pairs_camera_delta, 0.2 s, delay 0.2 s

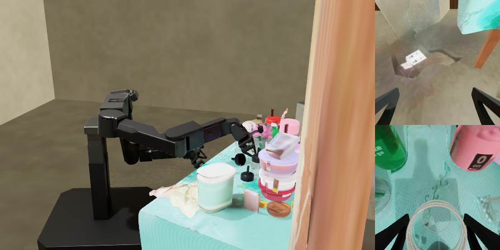R 318 135 1886, 59 78 23, -8 34 -94, 75. L 115 233 2503, 86 43 28, 4 48 -88, 99. Base. Camera 832, 0 -94 -34

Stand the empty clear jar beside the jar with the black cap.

R: position x=+1 y=+2 z=-1 rotation rx=+0.1 ry=+0.1 rz=+0.4 grip=-6 | base forward=+0 left=+0 turn_left=+0.0
